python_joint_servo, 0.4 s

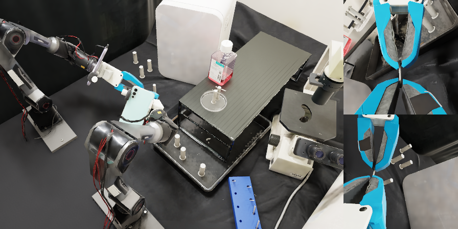R joints 10 85 -31 -80 -49 128, 317 2 130, 43 81 -39, 67 0 74, 2. L joints 12 87 -30 93 -63 144, 318 39 129, 39 -84 -39, -71 0 -70, 3. Camera -108 -562 904, 44 44 -79, 71 -71 0
right.servo_j([0.177, 1.478, -0.547, -1.390, -0.852, 2.232])
right.gripper.move(0.002)
left.servo_j([0.208, 1.515, -0.520, 1.619, -1.096, 2.513])
left.gripper.move(0.003)

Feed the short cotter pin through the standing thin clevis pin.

right.servo_j([0.172, 1.480, -0.553, -1.401, -0.857, 2.239])
right.gripper.move(0.028)
left.servo_j([0.201, 1.514, -0.525, 1.615, -1.093, 2.509])
left.gripper.move(0.000)
